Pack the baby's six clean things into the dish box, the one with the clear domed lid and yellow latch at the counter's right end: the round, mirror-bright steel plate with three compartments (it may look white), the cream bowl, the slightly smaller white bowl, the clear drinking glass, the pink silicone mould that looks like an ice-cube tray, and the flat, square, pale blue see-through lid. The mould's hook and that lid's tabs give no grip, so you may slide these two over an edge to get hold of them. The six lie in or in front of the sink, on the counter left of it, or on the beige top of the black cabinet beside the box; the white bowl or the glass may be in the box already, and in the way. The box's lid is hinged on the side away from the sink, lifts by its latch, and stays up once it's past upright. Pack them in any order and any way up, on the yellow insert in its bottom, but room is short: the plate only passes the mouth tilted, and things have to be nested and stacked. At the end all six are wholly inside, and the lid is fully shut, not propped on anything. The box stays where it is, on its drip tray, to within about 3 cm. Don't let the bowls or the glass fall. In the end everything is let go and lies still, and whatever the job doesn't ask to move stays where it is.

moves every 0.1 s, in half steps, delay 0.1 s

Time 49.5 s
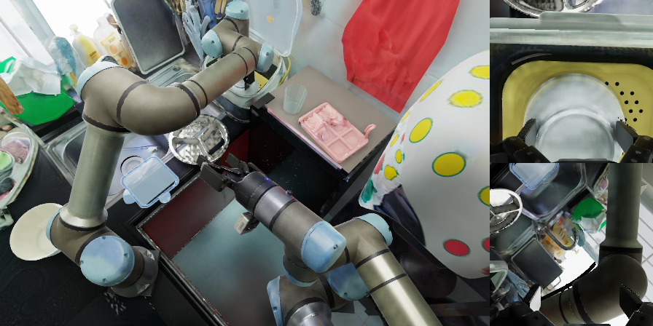C561 R483639327433523571436434461088 L496717458500600499427501568087

R479488515488510535500
R475486515486508541500
R473486511482508547500
R470488509480508551500
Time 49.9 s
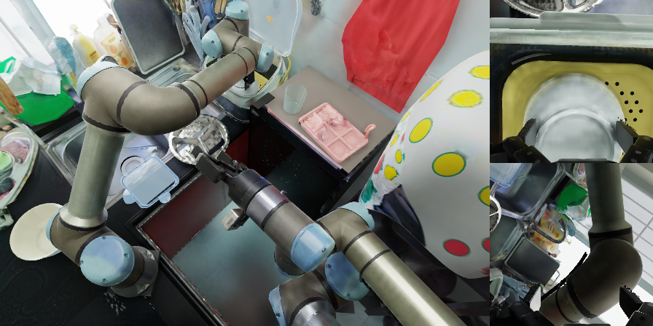C561 R479636329433514573450419470088 L496717458500600499427501568087

R470492501479506553500
R472494497479504555500
R476496491481502553500
R479500489480500547500
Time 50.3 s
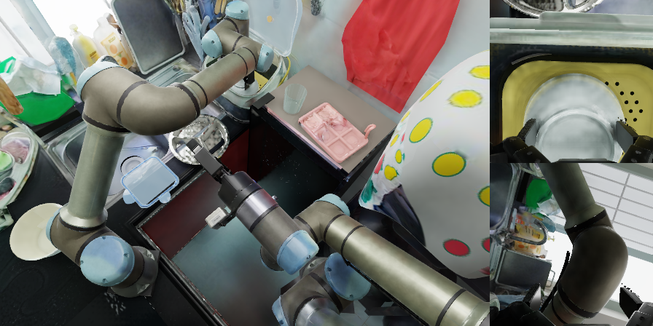C561 R473634329433499575484403484088 L496717458500600499427501568087

R483502487484500539500
R489502489487498531500
R494504490491500520500
R498500496496500510500
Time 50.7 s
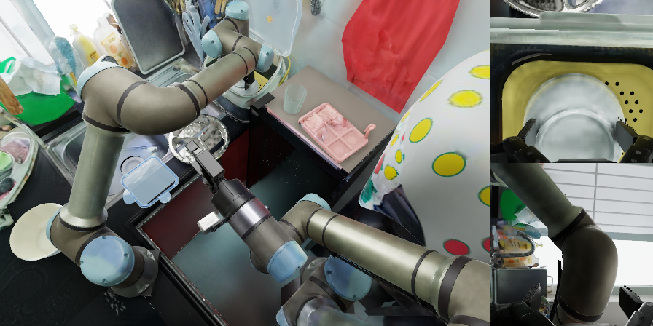C561 R471635327434491575505400493088 L496717458500600499427501568087

hold
hold
hold
hold
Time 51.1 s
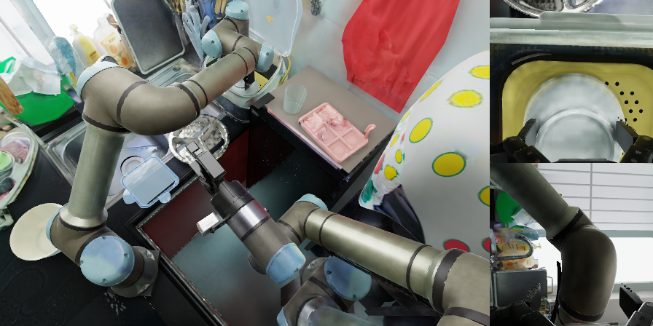C561 R471635327435491575506400493088 L496717458500600499427501568087

L502476502
L502414506
L502336504
L496288494
L487294483
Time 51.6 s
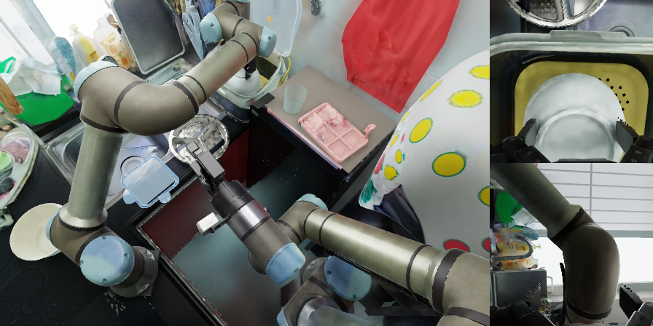C561 R471635327434491575506400493088 L497694459500600499427501568087

L485352481
L489428489
L496482496
hold
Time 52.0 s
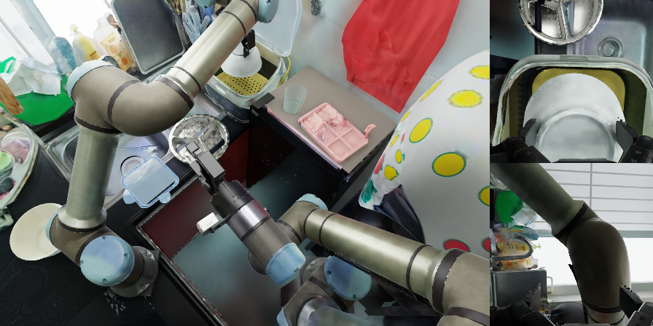C561 R471635327434491575506400493088 L495675456500600500427501568087

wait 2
L490502492498502500490
L466502466488506501490
L432500425474512497490
L400494379458516492490
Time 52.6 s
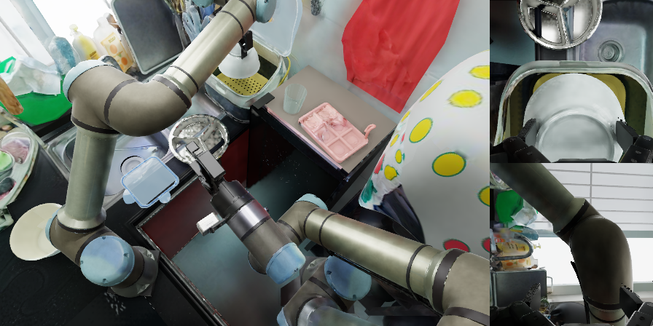C561 R471635327434491575506400493088 L491675453500600495428503570087

L376486342447518485490
L366474306439518477490
L367458282436514469490
L378444266436508459490
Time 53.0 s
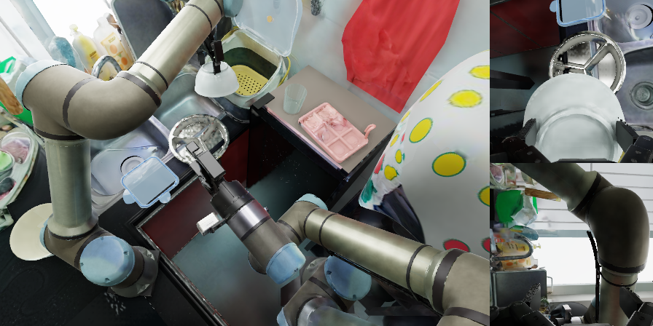C561 R471635327434491575506400493088 L467671418510590458440539570087

L392432261440500453490
L413426268443494447490
L435424287451486446490
L455428312459480448490
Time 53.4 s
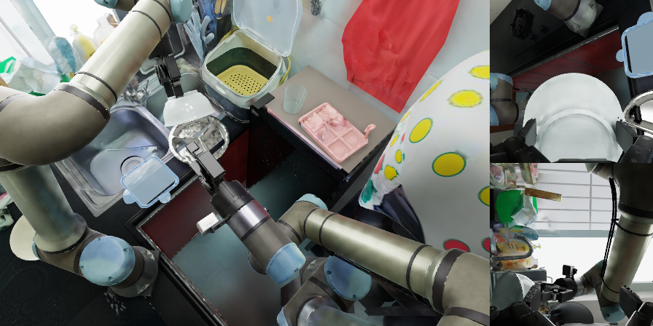C561 R471635327434491575506400493088 L449658376536562430458577547087

L470438341468476454490
L482450379476476461490
L490464414483480471490
L495478448489486483490
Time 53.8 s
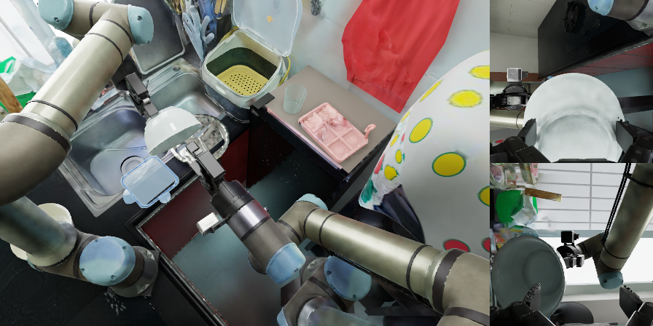C561 R471635327434491575506400493088 L445648354557540428473592530087

L499492478496494492490
L500500494
hold
hold
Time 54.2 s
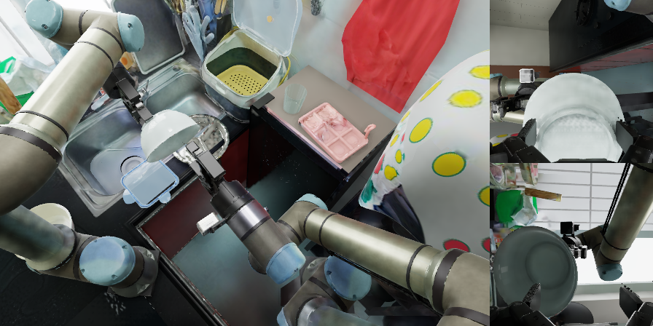C561 R471635327434491575506400493088 L445646349562535430477594526087

hold
R492500510500500500460
R485500519500500500460
R477500527500500500460
R479500525500500500460
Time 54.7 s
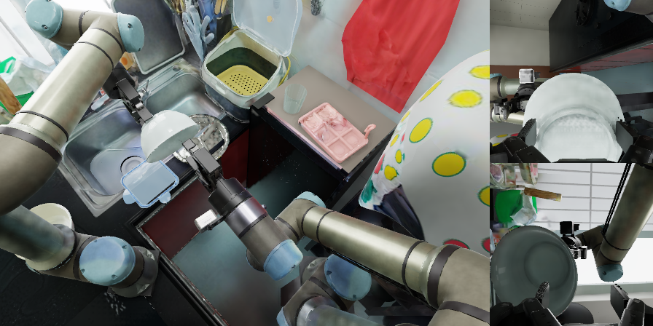C561 R469635329434491575506400493064 L445646349562535430477594526087

R479500525500500500474
R481500523500500500483
R481500523498500500493
R485500521
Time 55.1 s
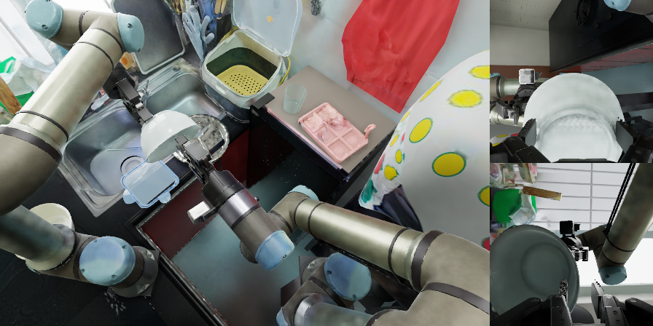C561 R465634333434491575506400493030 L445647349562535430477594526087

R487500517
R489500515
R489500513
R489500515
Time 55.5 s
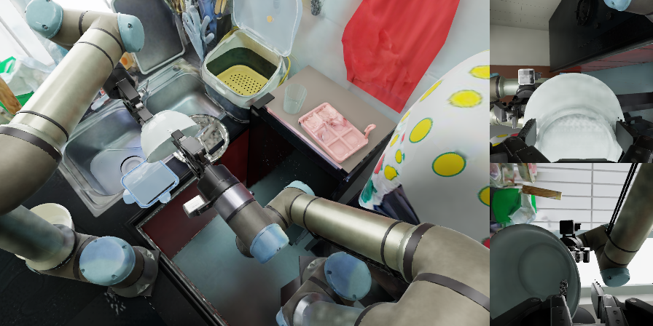C561 R463634336434491575506400494030 L445647349562534430477594526087

R491500512
R493498512
R492500510
R492500510
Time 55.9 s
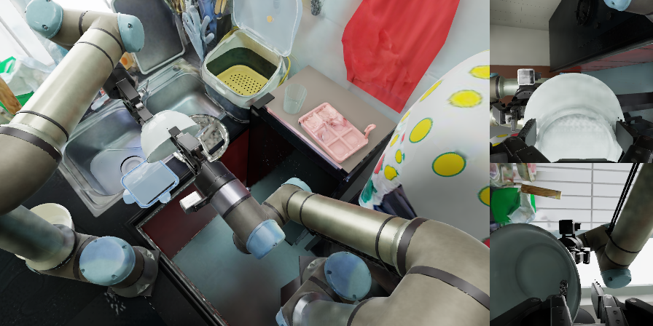C561 R461634338434491575506400493030 L445647349562534430477594526087

R492502508
R494500508
R494502508
R496500506
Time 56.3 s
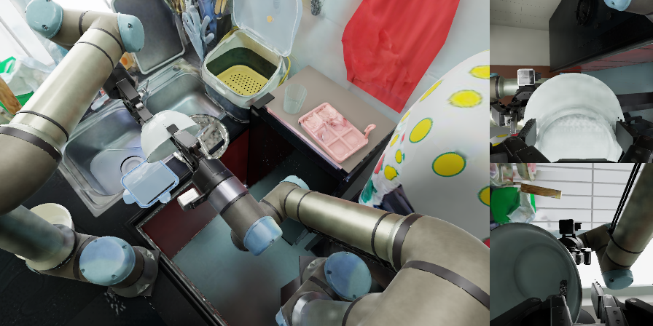C561 R460634339434491575506400493030 L445647349562534430477594526087

R496502506
R496500506
R494502506
R496500506
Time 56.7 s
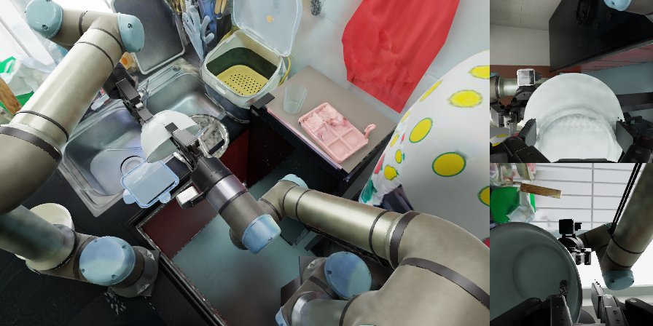C561 R459634340434491575506400493030 L445647349562534430477594526087

R496502504
R496500504
R496502504
R496500506
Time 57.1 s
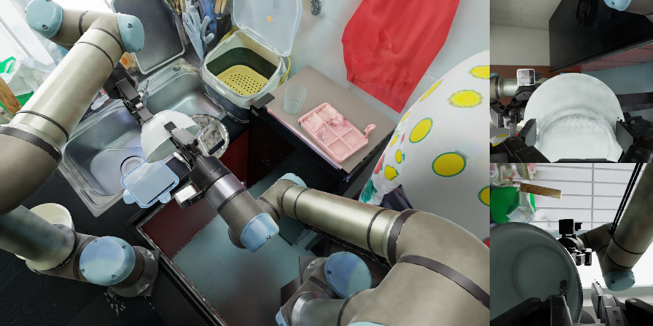C561 R459633341434491575506400493030 L445647349562534430477594526087

R496502506
R496500506
R496502506
R498502504
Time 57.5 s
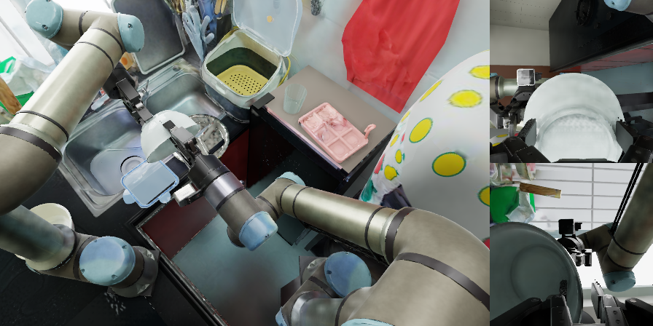C561 R458633342434491575506400493030 L445647349562534430477594526087

hold
R500502502500500500470
R500502502500500500470
R500502502500500500471
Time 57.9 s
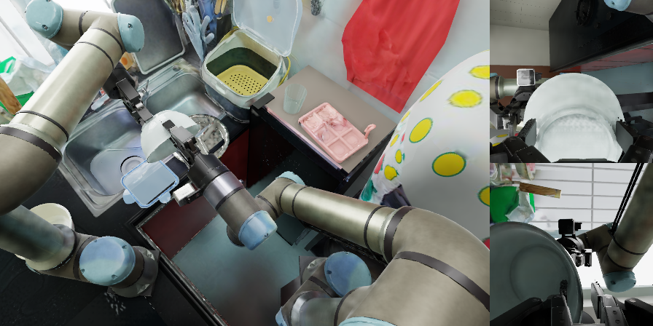C561 R458633342434491575506400493014 L445647349562534430477594526087

R502502500500500500487
R502500500500500500494 L500500500500500500460
R502498500500500500493 L500500500500500500460
R500494500502500500493 L500500500500500500460
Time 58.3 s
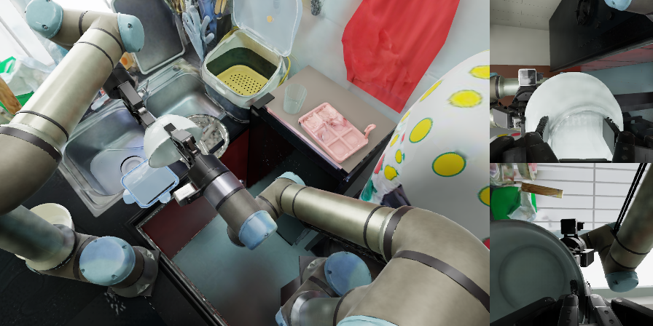C561 R458635342434492575505400494009 L445646349562534430477594526054

R502490498502500502491 L498498502500500500460
R502486496504500504490 L498502500500500500468
R500500500500500500487 L498498502500502500478
R500500500500500500487 L498502502500502500492
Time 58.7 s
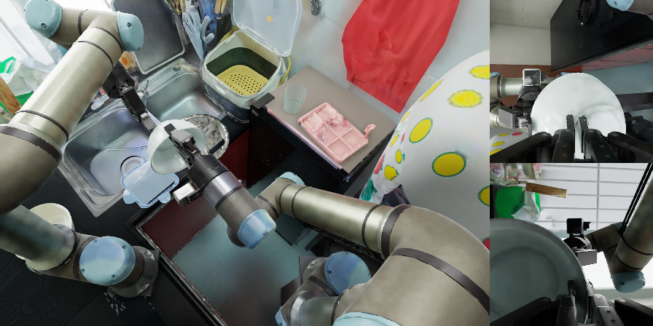C561 R458636343434493575505400494013 L445646349563534430477594525004

R498514504496500496488 L498500502
R498506502498500498489 L498498498
R500504502500500500490
R500502502500500500490
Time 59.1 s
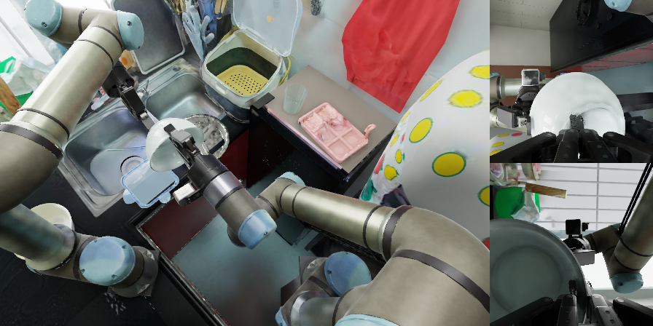C561 R457636343434494575504400495011 L444646350562534429478594525000

hold
hold
hold
hold
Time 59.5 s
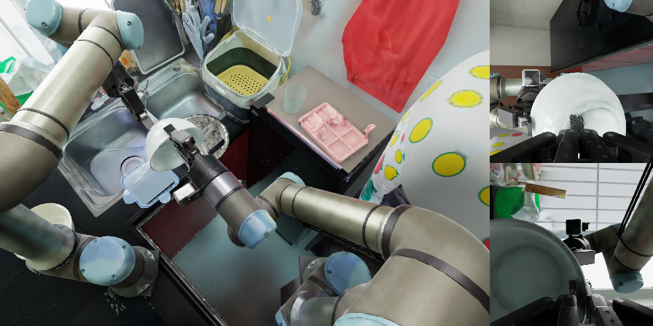C561 R457636343434494575504400495010 L444646350562534429478594525000

L496496504
L492492510
L487488515500500500514
R500500500500500500493 L487488515500500500507
R500500500500500500493 L491492510500500500507
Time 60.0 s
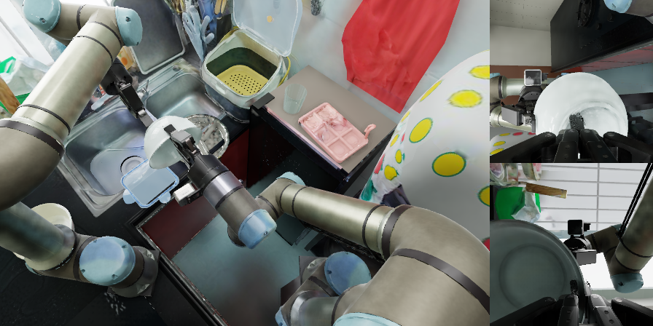C561 R457636343434494575504400495008 L442644352562534429478594525012

R500500500500500500493 L492492508500500500540
L492492508502500500540
L490490508502500500540
L492490508500500500539
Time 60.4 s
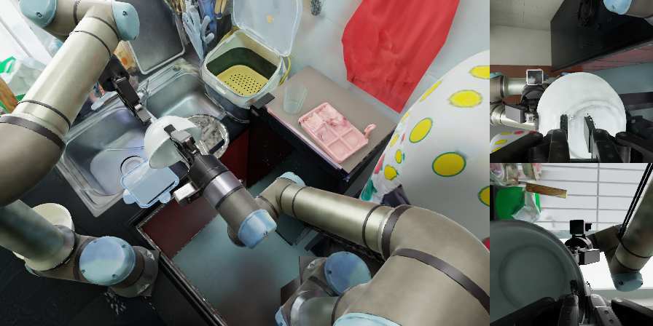C561 R457636343434494575504400495008 L441643353562534430478594526033

L492490506500500500527
L492492508500500500515
L494494506
L494494506
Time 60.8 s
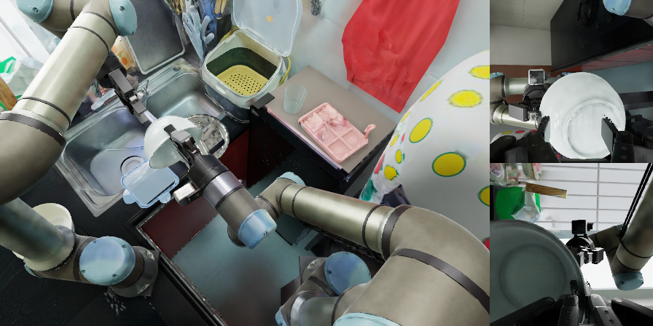C561 R457636343434494575504400495008 L440642354562534430478594525060

L496494504
L494494504
L496496504
L496496504
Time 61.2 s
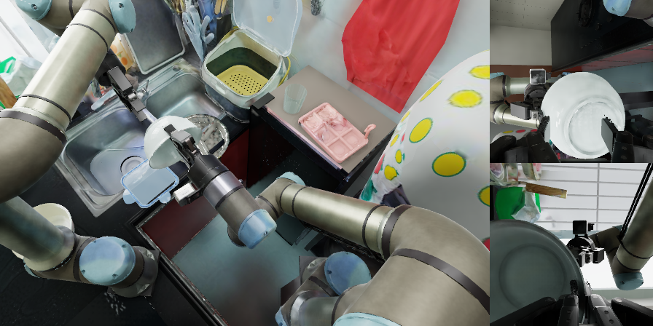C561 R457636343434494575504400495008 L439641355562534430478594525060

L496496504
L496494502
L496496502
L496496502
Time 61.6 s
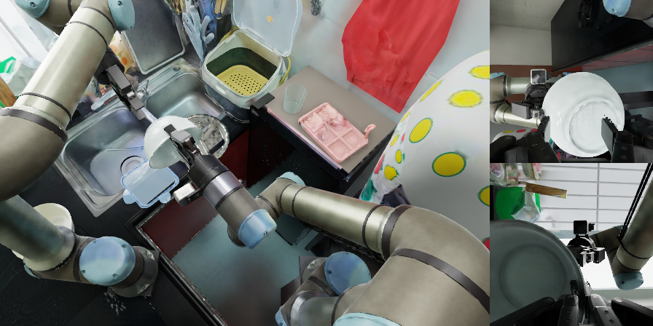C561 R457636343434494575504400495008 L439640356562534430478594525060

L496496504
L496494504
L496496504
L496496504
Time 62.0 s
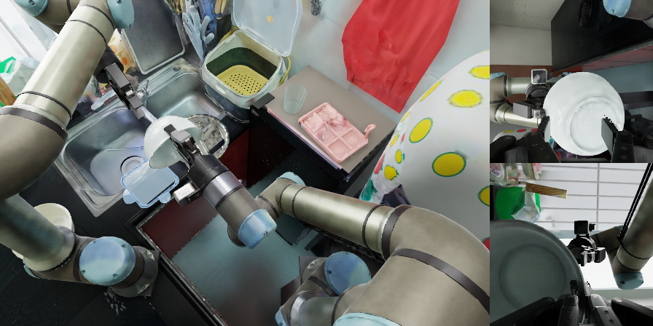C561 R457636343434494575504400495008 L438640356562534430478594525060

L496496502
L498496502
hold
hold
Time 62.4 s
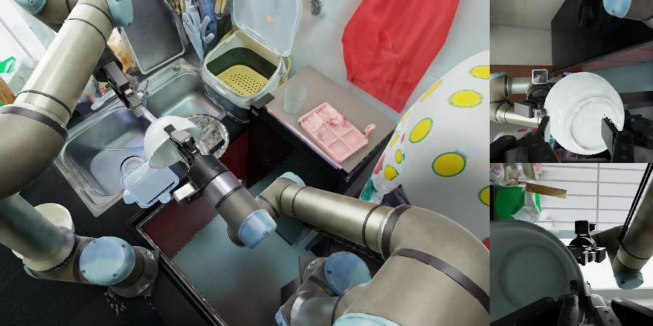C561 R457637343434494575504400495008 L438639357562534430478594525060

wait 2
R498502502500500498493
R496508508502502490493
R493518516501502478493
R489526523502502468493
R487532525502502458493
R487540527504500450493
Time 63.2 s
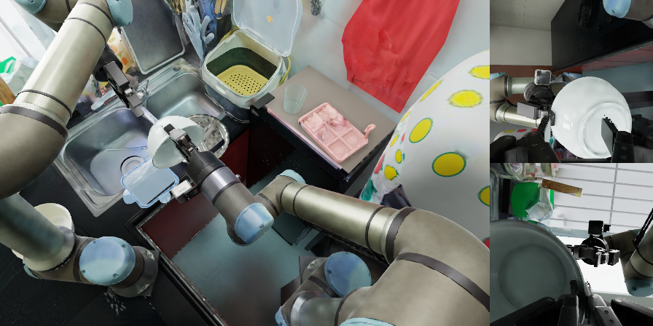C561 R455641346435505575486401494008 L438639357562534430478594525060

R491546526503498442493
R493550524503494438493
R499552520503492436493
R505554514501488434493
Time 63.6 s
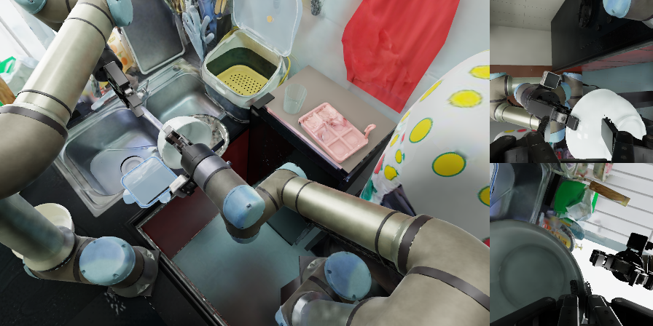C561 R454649350438526574454411493008 L438639357562534430478594525060

R512554507501486436493
R516550501499482438493
R520546497499482442493
R522540493497480446493
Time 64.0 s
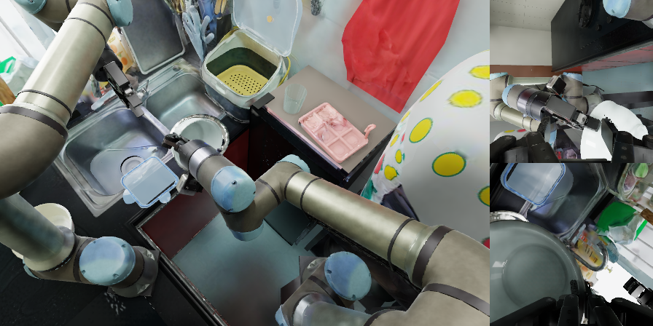C561 R456659352447549569424436487007 L438639357562534430478594525060

R523534489498482454494
R521526489498482462495
R518518491499486472495
R512510493499492482495
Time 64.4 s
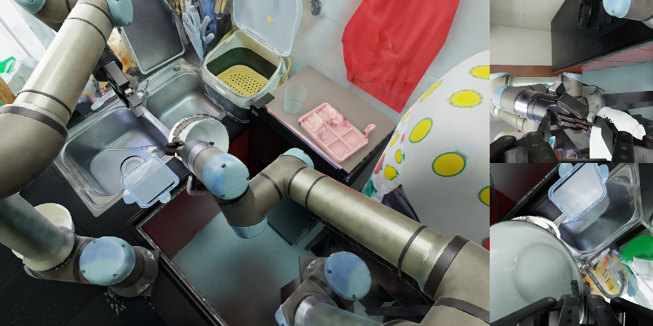C561 R460666350456565561411462477006 L438639357562534430478594525060

R506504496500498492495
hold
hold
hold
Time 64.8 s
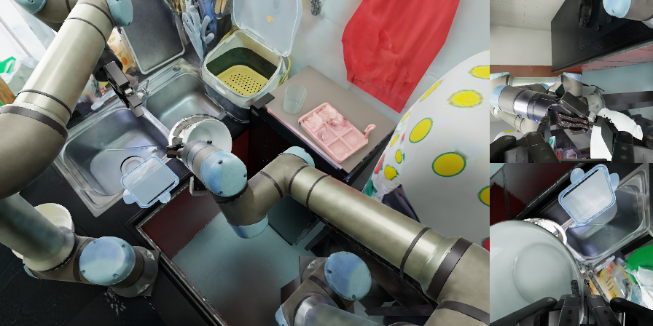C561 R461667349458567561410465476006 L438639357562534430478594525060

hold
R502500500500498498495
R506506496498494492495
R513512489497488482495
R523520483495484472495
R533524476494478462495
R543528470492472456495
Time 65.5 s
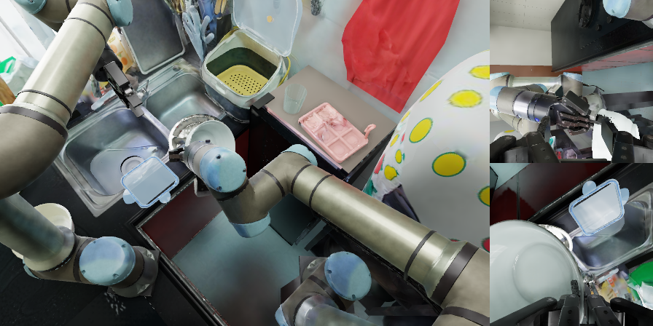C561 R464669347462574556408475470006 L438639357562534430478594525060

R550528459490466452495
R558528451486462451495
R565526443484460451495
R571522438482456451495
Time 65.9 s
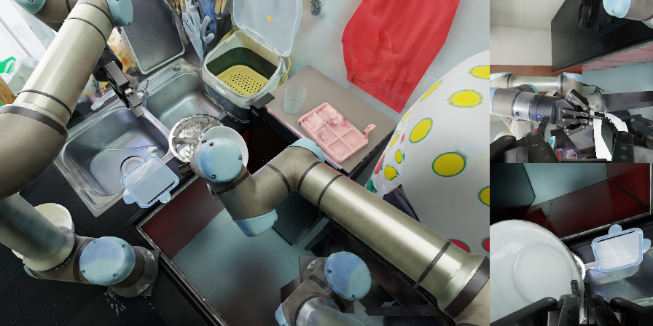C561 R475675338478588541415502448006 L438639357562534430478594525060

R575516432480454453495
R575510430478454457495
R575506428478458461495
R571504432478460467495
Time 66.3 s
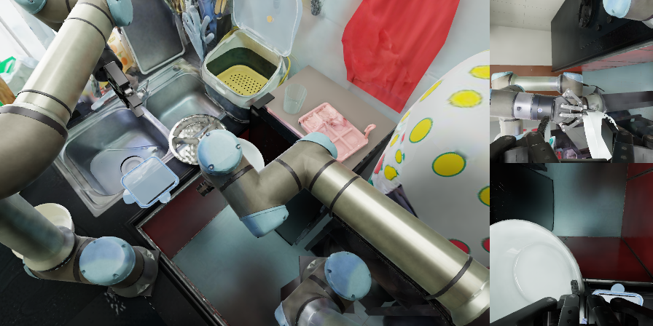C561 R488678325495597524435515425006 L438639357562534430478594525060

R563500437479464471495
R553498447481470477495
R540496460485478485495
R527496475492486490495
